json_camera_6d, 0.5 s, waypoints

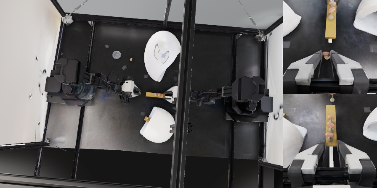R 131 10 1463, -79 0 61, 10 -99 12, 23. L -15 -10 1469, 78 14 62, -6 99 -15, 15. Camera 1488, -1 -15 -99
{"right": {"position": [0.131, 0.010, 1.463], "rotation": [-0.606, -0.157, -0.780, 0.098, -0.988, 0.122], "gripper": 0.023}, "left": {"position": [-0.015, -0.010, 1.469], "rotation": [0.629, -0.079, -0.774, -0.061, 0.987, -0.150], "gripper": 0.015}}

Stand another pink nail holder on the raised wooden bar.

{"right": {"position": [0.131, 0.010, 1.463], "rotation": [-0.606, -0.157, -0.780, 0.098, -0.988, 0.122], "gripper": 0.000}, "left": {"position": [0.028, -0.006, 1.435], "rotation": [0.622, -0.075, -0.780, -0.068, 0.986, -0.149], "gripper": 0.000}}
